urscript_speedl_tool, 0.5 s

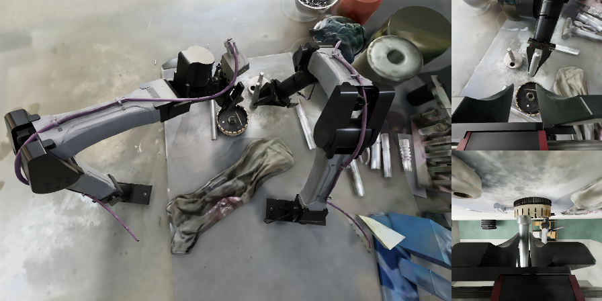R 94 556 305, -70 70 -15, 20 -1 -98, 22. L 18 480 296, 77 47 43, 48 0 -88, 51. Camera 654, -4 98 21, 100 4 0

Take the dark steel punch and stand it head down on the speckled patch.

speedl(in_tool([0.001, 0.000, 0.001, 0.00, 0.00, 0.01]), a=5) # right
rq_move(255) # right
speedl(in_tool([-0.001, 0.000, 0.002, 0.00, 0.01, 0.01]), a=5) # left
rq_move(110) # left
